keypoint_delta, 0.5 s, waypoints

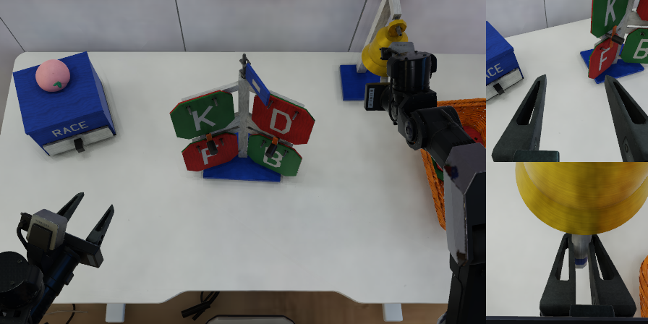R 284 876 508, -1 71 71, 100 -1 3, 14. L -239 763 222, 36 26 90, 93 -1 -37, 53. Camera 1035, 0 93 36, 100 0 0

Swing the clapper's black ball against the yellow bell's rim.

R500534500512456535485457534 L500500500504500499496500502
